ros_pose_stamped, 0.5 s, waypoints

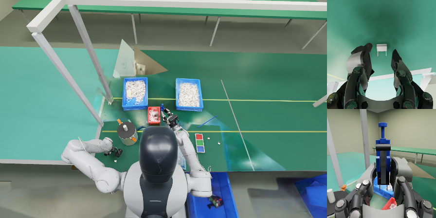R 507 -32 447, 70 59 39, 65 -76 0, 24. L 304 459 17, 5 16 -99, -94 35 1, 31. Camera -108 -20 1408, 55 -1 -84, 2 -100 2
right_pose: {position: {x: 0.5067, y: -0.0316, z: 0.4469}, orientation: {x: -0.517, y: -0.190, z: -0.784, w: 0.287}}
right_gripper: {position: 0.0244}
left_pose: {position: {x: 0.3038, y: 0.4585, z: 0.0171}, orientation: {x: -0.566, y: 0.820, z: 0.053, w: 0.068}}
left_gripper: {position: 0.0313}

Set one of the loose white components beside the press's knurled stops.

right_gripper: {position: 0.0000}
left_pose: {position: {x: 0.3030, y: 0.4576, z: 0.0066}, orientation: {x: -0.566, y: 0.820, z: 0.051, w: 0.066}}
left_gripper: {position: 0.0298}
